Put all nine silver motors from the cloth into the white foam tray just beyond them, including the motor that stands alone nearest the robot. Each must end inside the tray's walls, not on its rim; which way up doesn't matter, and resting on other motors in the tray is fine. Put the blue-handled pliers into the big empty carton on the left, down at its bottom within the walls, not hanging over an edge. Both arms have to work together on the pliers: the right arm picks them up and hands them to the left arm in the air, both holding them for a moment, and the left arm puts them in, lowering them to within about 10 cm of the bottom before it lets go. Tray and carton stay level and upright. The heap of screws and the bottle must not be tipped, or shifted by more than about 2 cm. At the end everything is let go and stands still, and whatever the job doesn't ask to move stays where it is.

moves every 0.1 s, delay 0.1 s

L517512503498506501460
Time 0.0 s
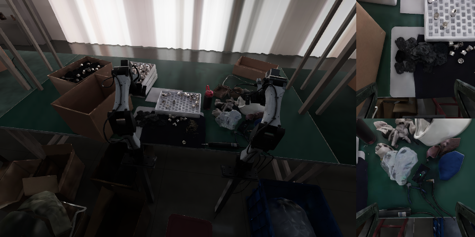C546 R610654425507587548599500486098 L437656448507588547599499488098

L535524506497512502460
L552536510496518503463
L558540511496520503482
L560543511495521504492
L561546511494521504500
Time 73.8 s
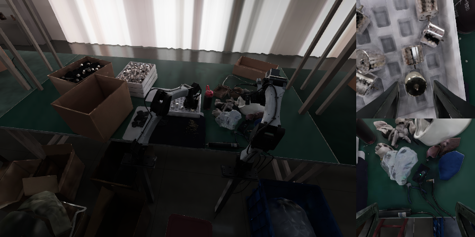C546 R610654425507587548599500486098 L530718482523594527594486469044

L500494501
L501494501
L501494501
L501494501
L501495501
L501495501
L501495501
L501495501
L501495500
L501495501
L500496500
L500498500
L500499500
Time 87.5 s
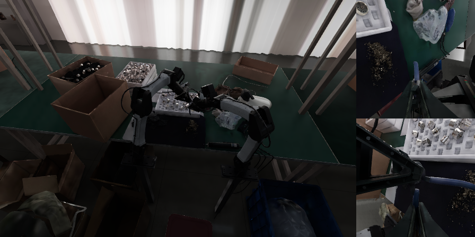C546 R518677444437563546574566512007 L521674454567574491570433475009

L502498498500501499492
L501498498500501499492
L501498498
L501498498
L501498498
L501498498
L501498498
L501498499
L501498499
L501499499
L501499499
L501499499
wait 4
R500501499500499500533
R500501499500499500533
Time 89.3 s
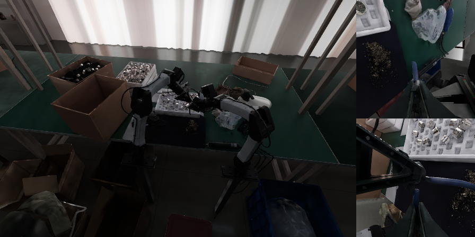C546 R518677444437563545574566512012 L522674454568573491569432475009

R500501500500500500521
R501501500 L497500503
L497500503
L497500503
L497500503
L498500502
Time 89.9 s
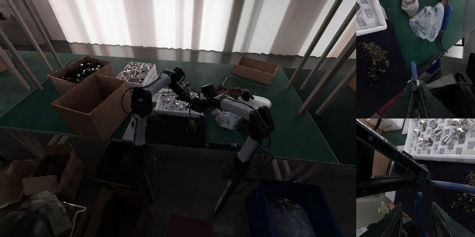C546 R518677443436562545574566514038 L522674453568572489568432473008

R515488491 L499500502
R529476482499502499500
R548467478501503494500
R562464482505505489500
R567471493508506481500 L478490501506496506493
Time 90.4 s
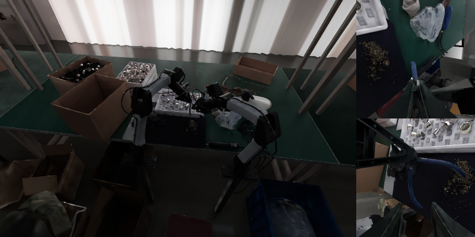C546 R528672435441568542578562508038 L522674453568572490569432475008

R569476502511507475500 L457479501512493510493
R564484509512507473500 L436466502520489514493
R559489511511507474500 L423455503526488517493
R547490510509506478500 L417456503527487519493
R539490509508505481500 L417462505526487522493
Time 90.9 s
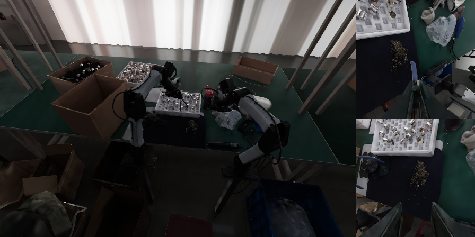C546 R552667431464580549592539504038 L503664453557581509581446475008

R527490509507503487500 L416464507526487523493
R518491508506502492500 L416462507526488524493
R512492507504502495500 L415456507528488523493
R509493506503502497500 L414453505528488524493
R509493505503502497500 L414453502526488524493
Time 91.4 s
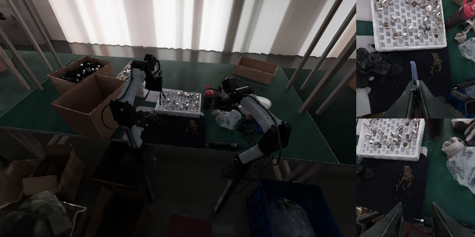C546 R558666431474581553596528504038 L470650455531585544595475481008

R508493505503502497500 L415454501523489525493
R506494504502501498500 L415457502518490524493
R504497503 L415460503513491524493
R502499502 L415466505510493523493
L416473510507494523493
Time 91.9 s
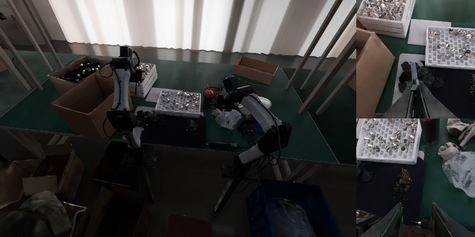C546 R560664433477580555597526504038 L432631457496572569600506500008

L417482515505494522493
L419485520506495522493
L420490521505496519493
L422495522502497517493
L424507523495499511493
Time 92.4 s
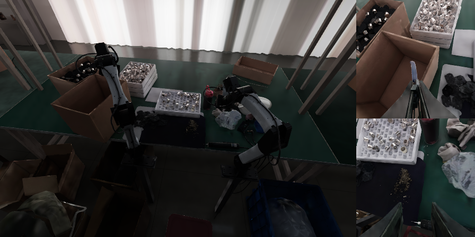C546 R560664433477580555597526504038 L399627464470563571595527516008

L425515524489500506493
L433531520486501503493
L440542517486501502493
L456552507486501502493
L464555502488500502493
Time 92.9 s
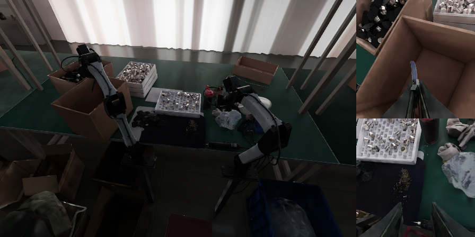C546 R560664433477580555597525504038 L368643473465575557593533514008

L475562495487499501493
L483564488487498500493
L488559484487499499493
L490556482487499497493
L489556483487500496493
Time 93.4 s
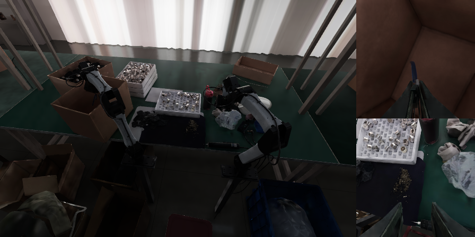C546 R560664433477580555597525504038 L361671472470586542595529510008

L488560486486500495493
L488562489486500494493
L489564491486501493493
L490552492489501494493
L491539492491501496493
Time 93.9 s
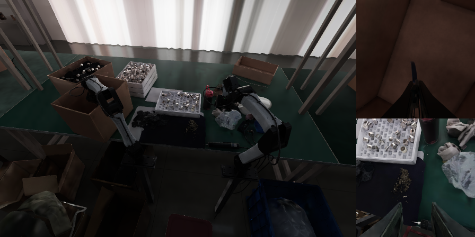C546 R560664433477580555597525504038 L358693468478594528598521506008

L493524494494500499493
L495515495496500500493
L496510496497501501532
L496509497498501501532
L496510496498501500521
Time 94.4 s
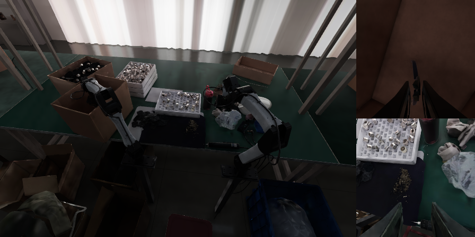C546 R560664433477580555597525504038 L357699468480595524598519505038

L497510496
L498508496
L499507498
L499506499
L499504499
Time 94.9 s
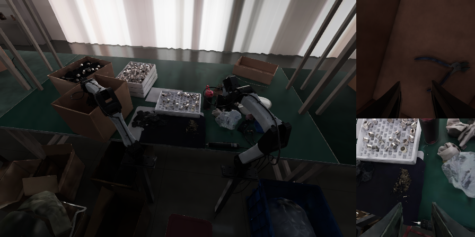C546 R560664433477580555597525504038 L357700467480595523598519504039

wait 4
L503480501503500503500
L505461502506500505500
L507438503510500508500
L509415504513500511500
L508398507517499514500
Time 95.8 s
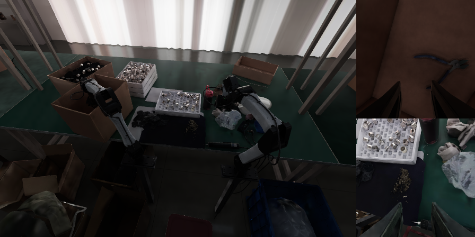C546 R560664433477580555597525504038 L357695466479595524598521504039

L508392508518499516500
L512401507517500514500
L514410506516500512500
L513423504514500510500
L513430503513500509500
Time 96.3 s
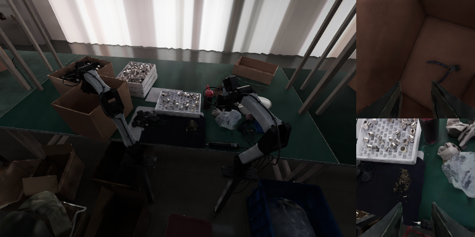C546 R560664433477580555597525504038 L358664468466585540594534509039

L512440502511500508500
L511449502509500506500
L509468502506499504500
L506483504504499502500
L506493504
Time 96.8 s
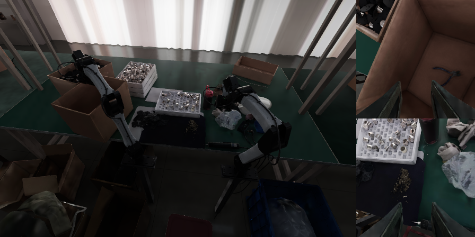C546 R560664433477580555597525504038 L360648468460579547591540512039

L506492503
L506491503
L506491503
L505491502
L503494500
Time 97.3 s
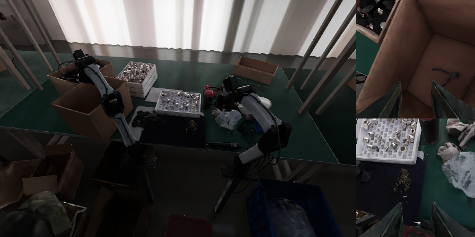C546 R560664433477580555597525504038 L361647469459578548591540513039

L501497500
hold
hold
hold
hold
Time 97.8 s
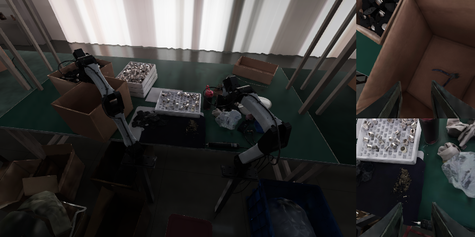C546 R560664433477580555597525504038 L361646469459577548591540514039

hold
hold
hold
hold
hold
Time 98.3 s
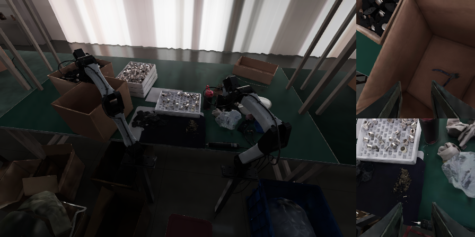C546 R560664433477580555597525504038 L361646469459577548591540514039

hold
hold
hold
hold
hold
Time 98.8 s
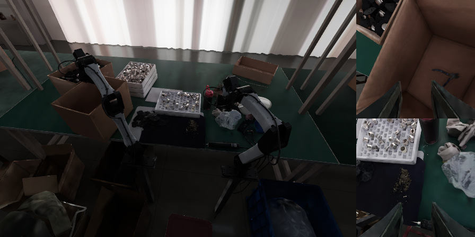C546 R560664433477580555597525504038 L361646469459577548591540514039

done
